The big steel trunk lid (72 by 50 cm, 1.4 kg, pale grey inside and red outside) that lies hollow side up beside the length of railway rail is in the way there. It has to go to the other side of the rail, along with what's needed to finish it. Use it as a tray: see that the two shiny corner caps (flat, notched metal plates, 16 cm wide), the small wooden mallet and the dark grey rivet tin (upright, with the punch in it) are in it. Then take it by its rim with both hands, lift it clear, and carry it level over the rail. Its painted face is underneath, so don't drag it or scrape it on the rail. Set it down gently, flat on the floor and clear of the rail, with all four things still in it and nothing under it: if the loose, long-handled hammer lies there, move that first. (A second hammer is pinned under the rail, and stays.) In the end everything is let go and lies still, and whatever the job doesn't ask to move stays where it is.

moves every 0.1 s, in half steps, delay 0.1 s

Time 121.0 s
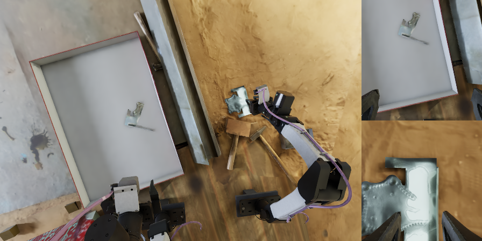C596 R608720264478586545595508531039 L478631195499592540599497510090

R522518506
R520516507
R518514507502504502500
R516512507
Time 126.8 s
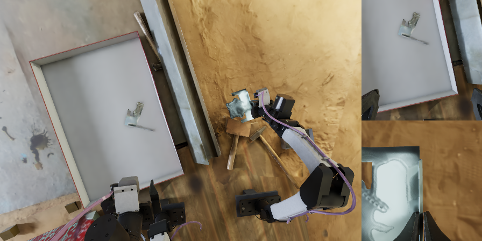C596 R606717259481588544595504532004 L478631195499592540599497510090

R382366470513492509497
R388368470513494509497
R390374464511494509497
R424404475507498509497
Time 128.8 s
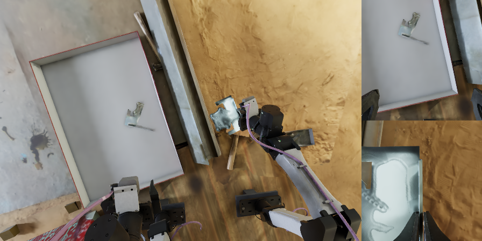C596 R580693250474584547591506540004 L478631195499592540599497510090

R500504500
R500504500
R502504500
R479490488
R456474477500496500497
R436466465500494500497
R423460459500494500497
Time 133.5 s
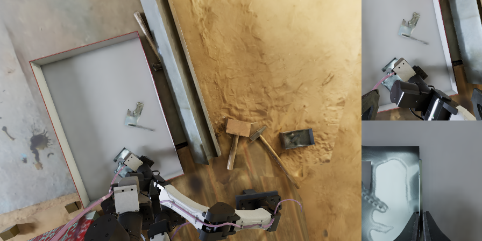C596 R461721193454581536567505574004 L478631195499592540599497510090

R494518500504504496497
R496518500
R496520500504504496497
R496524500504504496497
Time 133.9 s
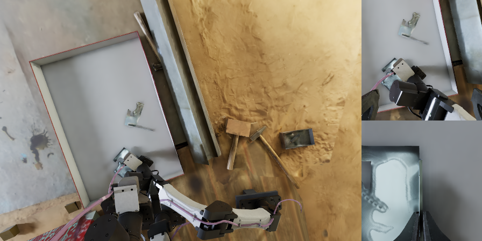C596 R460723192454581536567504574004 L478631195499592540599497510090

R500522500504504496497
R502516500504504496497
R504510500504504496497
R502508502504504496497
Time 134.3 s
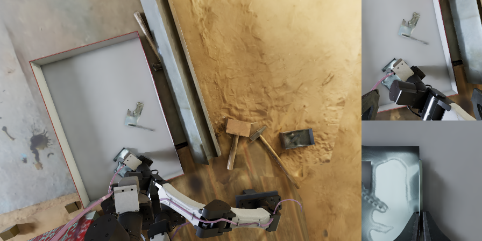C596 R459725192454581536566504575004 L478631195499592540599497510090

R502508502504504498497
R502508502504504498497
R502508502
R502506502
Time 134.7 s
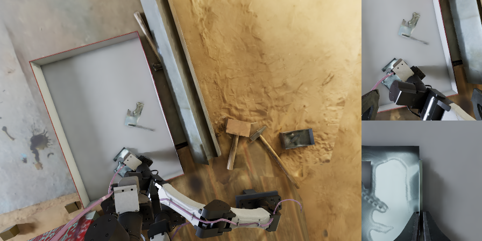C596 R459725192455581537567503574004 L478631195499592540599497510090

hold
hold
hold
R500500502500500500523
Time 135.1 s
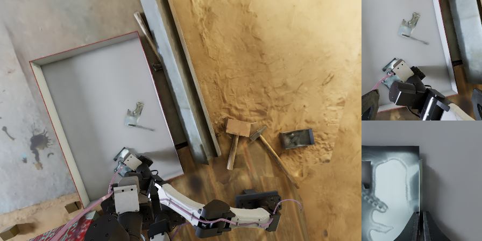C596 R459726192456581538568502574004 L478631195499592540599497510090

R500502500500500500523
R500502500500500498517
hold
hold
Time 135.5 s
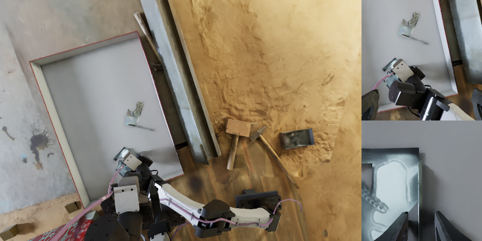C596 R459726192455581539568502573025 L478631195499592540599497510090

R504502498
R504472498
R504442498
R512402499
R518360499
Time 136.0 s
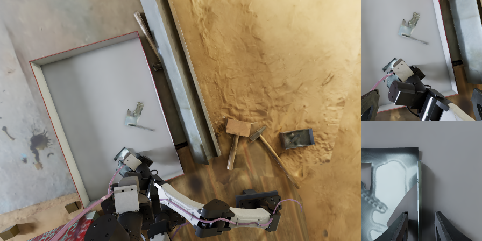C596 R460726192457582538568501573025 L478631195499592540599497510090

R536350504498500502530
R549358509498502506530
R563390510498502504515
R575426513496502500500
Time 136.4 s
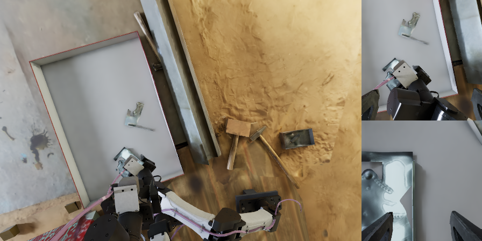C596 R466710191459583538568500573055 L478631195499592540599497510090

R579444516494502500500
R579444514
R573434513496500506500
R567424513497498510500
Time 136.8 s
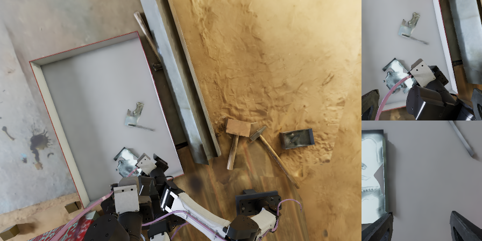C596 R482707193466587536571498570055 L478631195499592540599497510090

R563422514499498510500
R567428513497498508500
R571434511498498506500
R574440509498498506500
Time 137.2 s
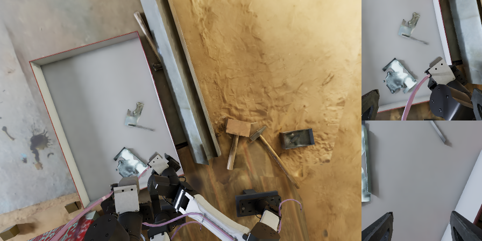C596 R494701195468588535572499569055 L478631195499592540599497510090

R578444507496496506500
R578444507496496506500
R578446507496496504500
R578448505498496504500
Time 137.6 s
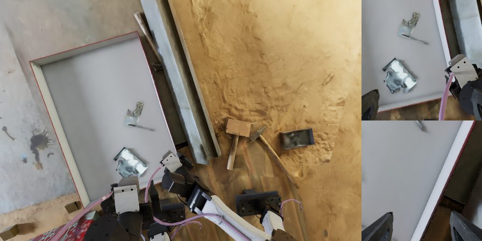C596 R508696197470589534574500567055 L478631195499592540599497510090

R582452502496496502500
R586456500494496500500
R590462500494496500500
R592468498494496498500
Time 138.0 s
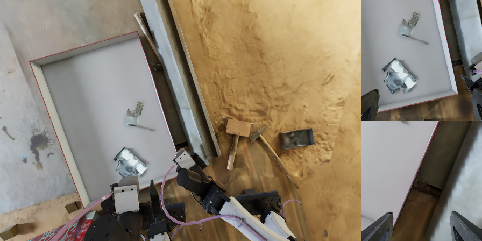C596 R521691199471590533575500566055 L478631195499592540599497510090

R593474494494496498500
R591478494494496498500
R593482494494494498500
R593486494492494497500
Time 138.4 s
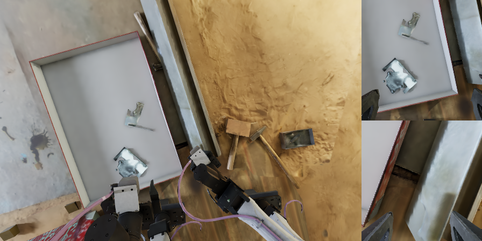C596 R535689201474591532577500564055 L478631195499592540599497510090

R593488494492494497500
R591490492492494499500
R589492488494494500500
R589498488494492500500
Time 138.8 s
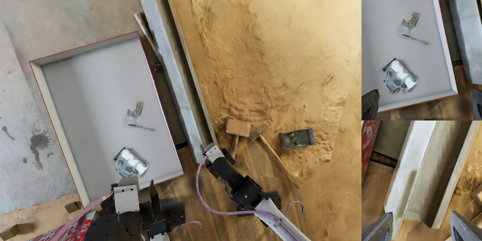C596 R550688203478593529578499562055 L478631195499592540599497510090

R587504488494492500500
R583510490492492499500
R581516488492492499500
R579518489494490500500
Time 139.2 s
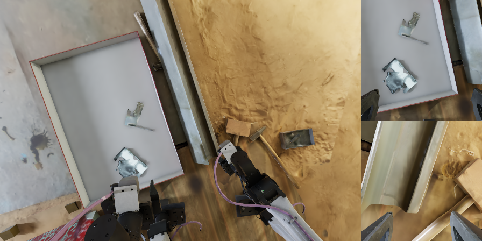C596 R565690204481594527580499560055 L478631195499592540599497510090

R577520487494490500500
R575520491496490502500
R573520493498490502500
R571520495498490502500
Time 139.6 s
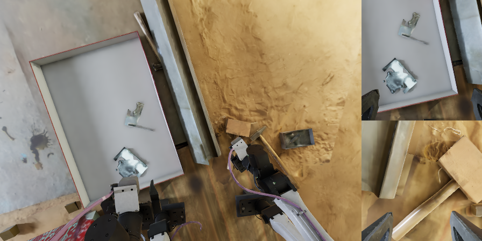C596 R580695204484596523581499559055 L478631195499592540599497510090

R568520497500490504500
R568522497500488504500
R569528495498488502500
R569532493494488502500
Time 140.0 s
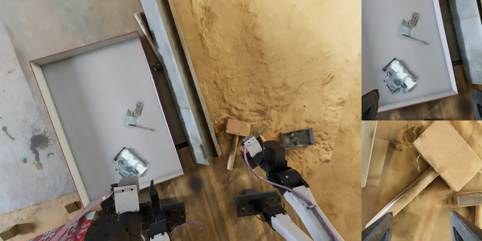C596 R593698206486597522582499557055 L478631195499592540599497510090

R569534493494488502500
R569532493494490502500
R567530495496490502500
R566528499498490504500
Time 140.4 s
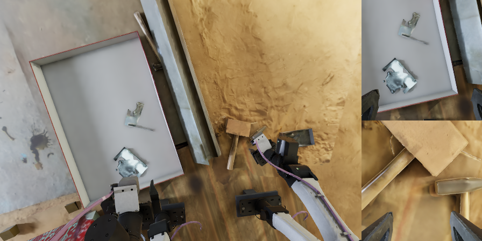C596 R607704206489598518583499556055 L478631195499592540599497510090

R564526502500490504500
R565524511500490504500
R557522514502488502500
R549520513502488502500
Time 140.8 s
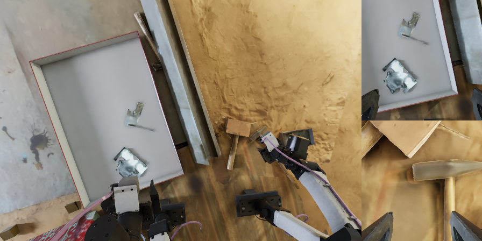C596 R620710206491599514584500555055 L478631195499592540599497510090

R538516507502490504500
R522508504504490504500
R512510501504492504500
R506512500502492504500
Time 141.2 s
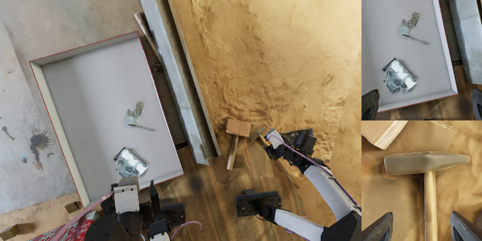C596 R627714208492599514583499556055 L478631195499592540599497510090

R504518498502494506500
R504516498502496506500
R504510500502496504500
R504508502502496504500
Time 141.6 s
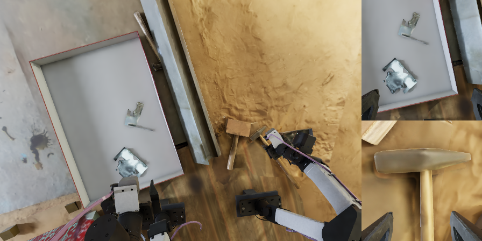C596 R629717208492599514582499557055 L478631195499592540599497510090

R504510502502496504500
R506510500
R502506496502498506500
R498500496502498506500
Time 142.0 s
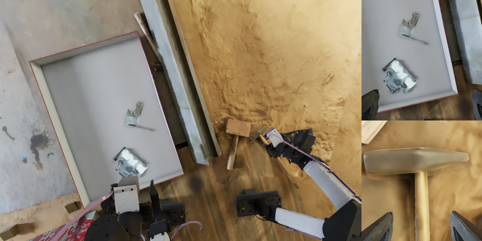C596 R631719209492599514582499557055 L478631195499592540599497510090

R496496498502496506500
R492496497502496506500
R492496497502496506500
R492496495502498506500
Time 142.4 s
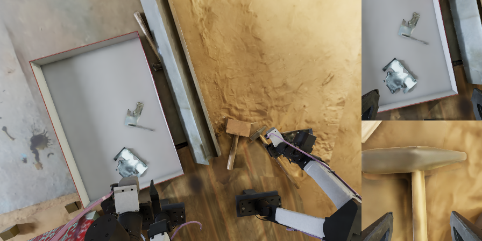C596 R631719209492599514582498557055 L478631195499592540599497510090

R492496495502498506500
R492498493
R492498493
R492498493
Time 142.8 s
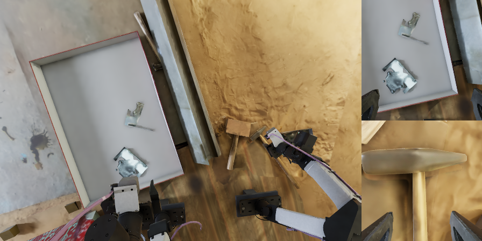C596 R631719209490598515581499558055 L478631195499592540599497510090

R494498494
R496498494
R498496498
R500496500
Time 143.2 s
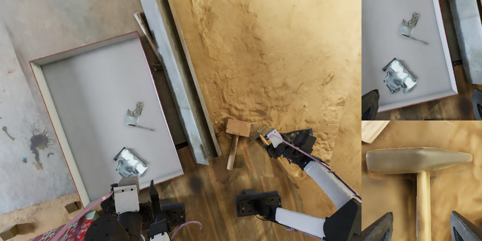C596 R630719208489598514581501558055 L478631195499592540599497510090

R502496502
R502496502
hold
hold
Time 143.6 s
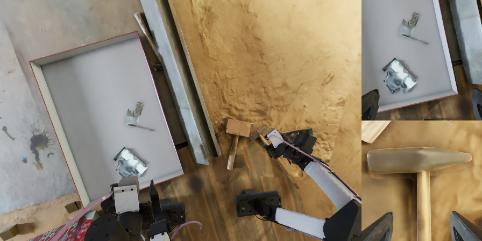C596 R630719208489598515581500558055 L478631195499592540599497510090

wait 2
R502518502
R504530504
R504536504
R502544500
R502542500
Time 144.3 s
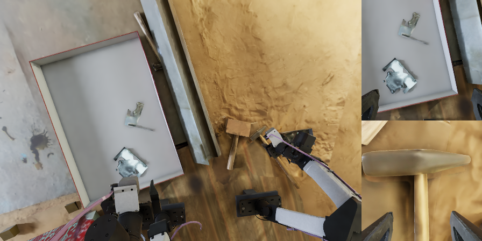C596 R631721209489598515581500558055 L478631195499592540599497510090

R502540500
R502536498
R502536498
R500532496498500502500
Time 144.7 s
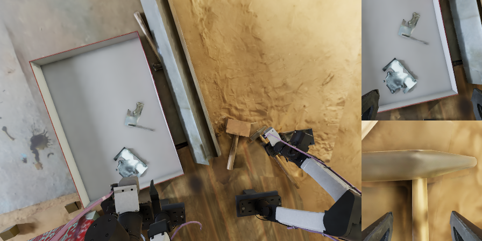C596 R631724209490598516581499558055 L478631195499592540599497510090

R500532496
R500530496
R500526496
R500522496
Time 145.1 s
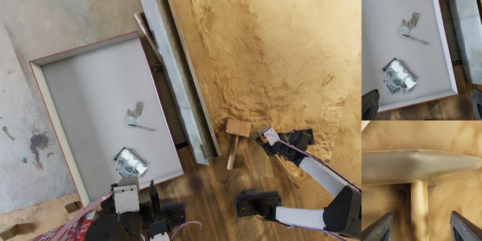C596 R631727209489598516581499558055 L478631195499592540599497510090

R500518496
R500518494
R500514496
R498508498
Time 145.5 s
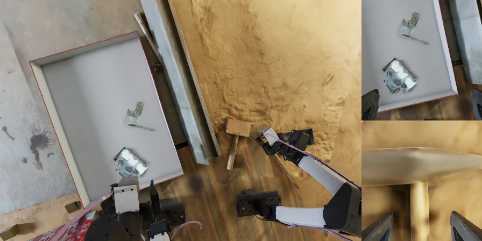C596 R631728209489598515581500558055 L478631195499592540599497510090

R498508498
R498508496
R498508496
R498508496
R498508496
R498508496
R498508496
R498508496
R498508496
R498504496
R498502496
R498502496498498500460
R498502496498498500460
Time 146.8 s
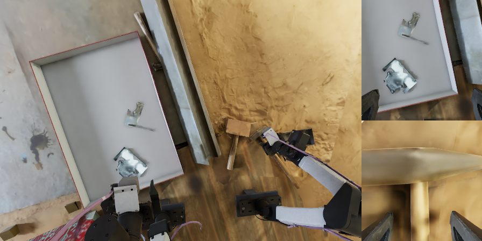C596 R631728209488598515581501558045 L478631195499592540599497510090

R500500498498500500464
R502498500500500498483
R502498500500500498483
R502500500500500498484
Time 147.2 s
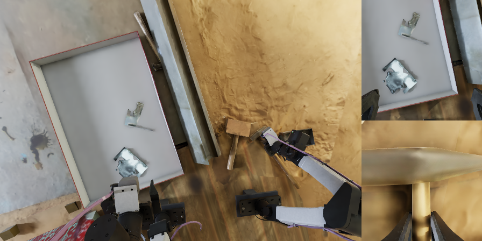C596 R631729209488598515581501559017 L478631195499592540599497510090

R502474500
R502446500
R502404498
R504364502
R524352498506508498490
R543358487508516499490
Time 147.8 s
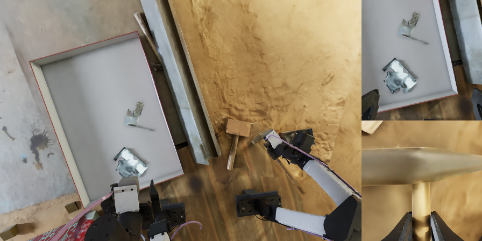C596 R631719206488599512581503558017 L478631195499592540599497510090

R537402487506514500490
R519440489504508502490
R500464502
R497468514508498501490
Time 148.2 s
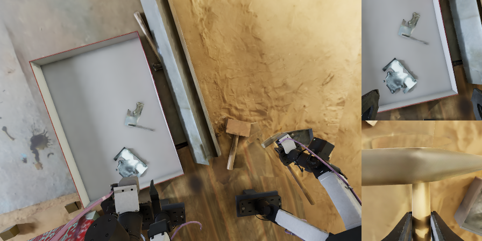C596 R636708202490599512586503552017 L478631195499592540599497510090

R500468522510498499490
R502468524512498499490
R502468524512500499490
R504472524512500499490
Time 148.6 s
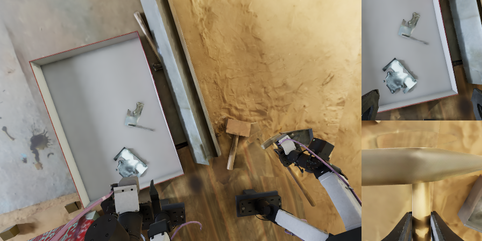C596 R636707202489599511585504552017 L478631195499592540599497510090

R501482520508500501490
R499494512
R498502502
R498504498
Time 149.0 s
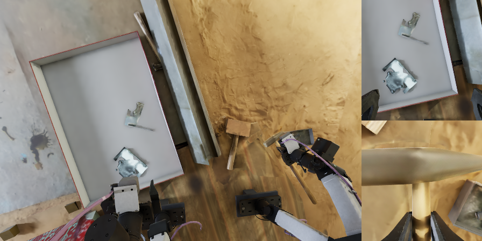C596 R636703205490598516585500553017 L478631195499592540599497510090

R500504498
R500504498
R500504500
R500504500
R500504500
R500504500
R500504500
R500504500
R517508483500508500490
R534512468500514500490
R550516449500522500490
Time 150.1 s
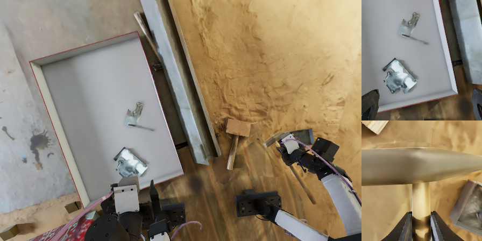C596 R637703204489598516586501552017 L478631195499592540599497510090

R559520434498526500490
R557518430500524500490
R557516434500522500490
R554514438502522500490
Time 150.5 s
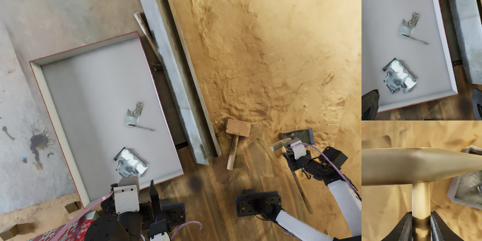C596 R647706195491598517593502537017 L478631195499592540599497510090

R554512442504520498490
R552516439504520500490
R551520435502520500490
R549522435500520502490
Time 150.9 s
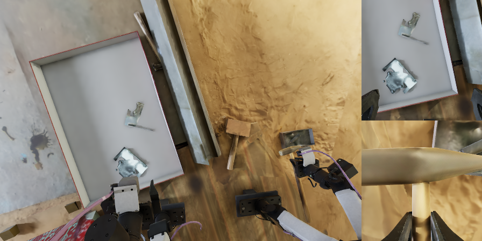C596 R659707187495598520598500522017 L478631195499592540599497510090

R547524435500520504490
R546524437500520504490
R552520441502522502490
R558516446502522500490
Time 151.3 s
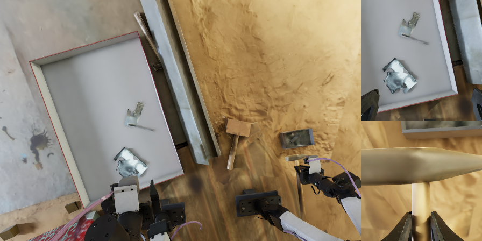C596 R668711176497598520600502507017 L478631195499592540599497510090

R564512448504522498490
R564512448504522498490
R562514446504522498490
R558516444502522500490
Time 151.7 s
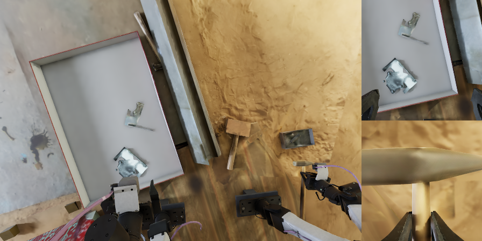C596 R679713167501598522600501492017 L478631195499592540599497510090

R556516444502522500490
R556514444502522500490
R556514444504522500490
R556514444504524502490
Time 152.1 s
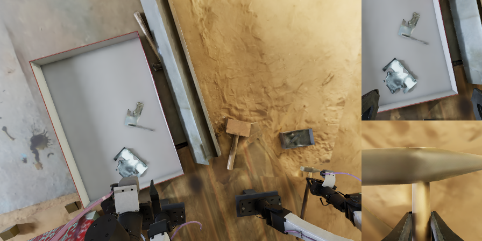C596 R690715157504598522597501478017 L478631195499592540599497510090

R554516444504524502490
R552516445504526502490
R548516445504526504490
R544518449504526504490
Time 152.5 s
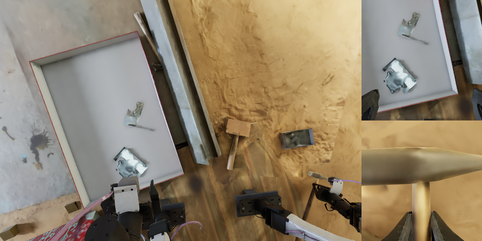C596 R701717148509597522594499465017 L478631195499592540599497510090

R539518455504524504490
R529516464504520504490
R518520473504516506490
R509522481504514504490
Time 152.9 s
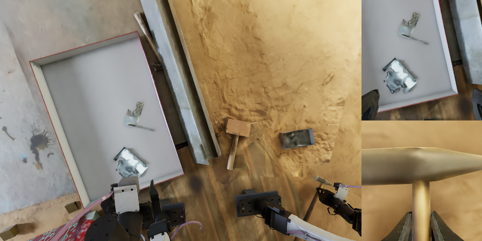C596 R709720141511597521589500455017 L478631195499592540599497510090

R505524484504510504490
R505520486504510504490
R509516489502508502490
R511510489502508500490
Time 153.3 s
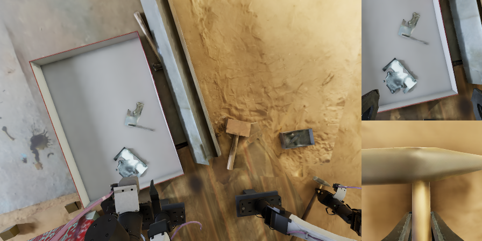C596 R710724138510597521587502451017 L478631195499592540599497510090

R507512490502506500490
R505516490
R505518490
R501518490
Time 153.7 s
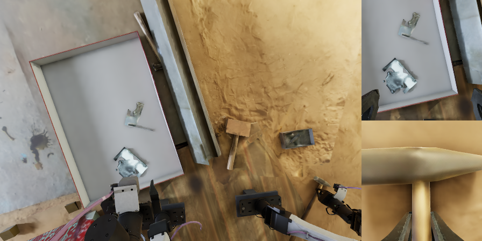C596 R712725138511597522586502449017 L478631195499592540599497510090

R497516490
R493516491
R493516491
R493516491
R493514491
R493514491
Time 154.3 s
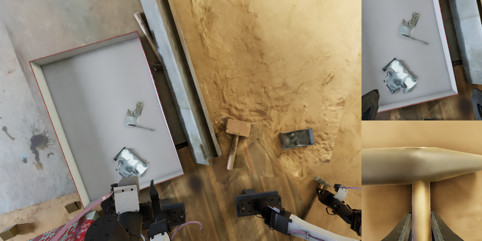C596 R713725138511597523586502449017 L478631195499592540599497510090

R493514491
R493514491
R493512491
R493508491
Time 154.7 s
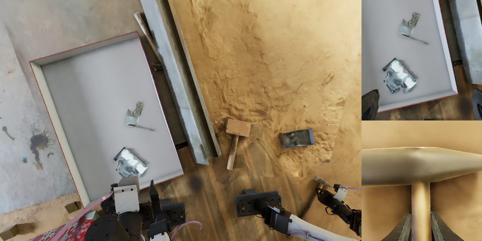C596 R713726138511596524586503449017 L478631195499592540599497510090

R492508493
R492508493
R492508493
R492506493
R492506495
R494506496
R494506496
R494506496
R494506496
R494506496
R494502496
R494498496
R494498496498502502529
R494498496498502502529
R494496498498502502523
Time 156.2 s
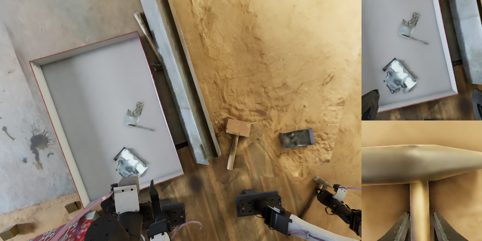C596 R713726137512597522585502448033 L478631195499592540599497510090

R491492507
R491492509
R491492509
R491474509 L524516504498502500472
